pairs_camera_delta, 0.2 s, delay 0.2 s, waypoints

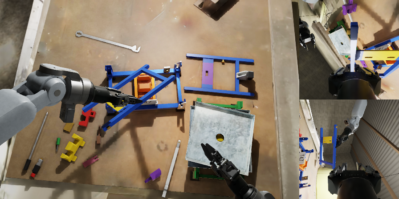R 165 140 835, -64 -77 -3, 22 -15 -96, 31. L -36 4 912, 77 13 62, -56 -32 76, 14. Camera 1149, 0 -32 -95

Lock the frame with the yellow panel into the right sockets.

R: position x=+0 y=+1 z=-2 rotation rx=+0.2 ry=+0.2 rz=+0.3 grip=-2 | L: position x=+57 y=+56 z=-61 rotation rx=-12.4 ry=+10.1 rz=+3.1 grip=-14
